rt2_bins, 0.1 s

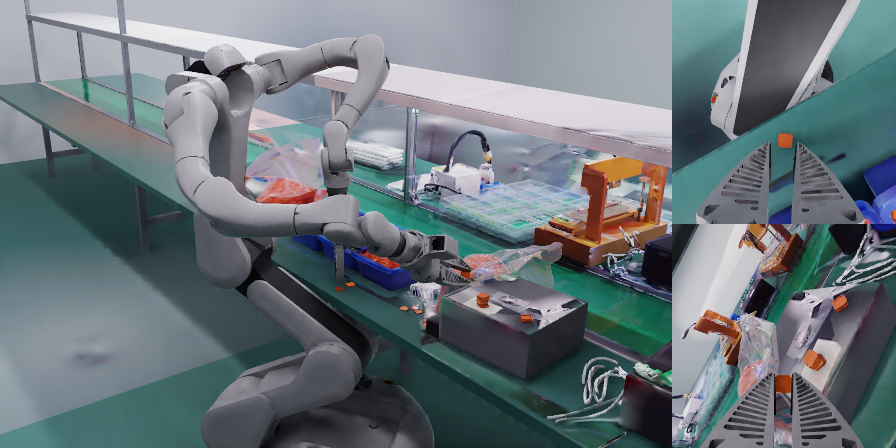R 676 -148 192, 50 70 -51, 15 -65 -75, 21. L 296 61 44, 3 2 -100, -42 91 0, 32. Camera 908 -1672 869, -32 88 -34, 94 34 0

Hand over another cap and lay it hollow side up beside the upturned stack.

0 143 120 124 97 118 131 214 128 129 126 128 129 128 184
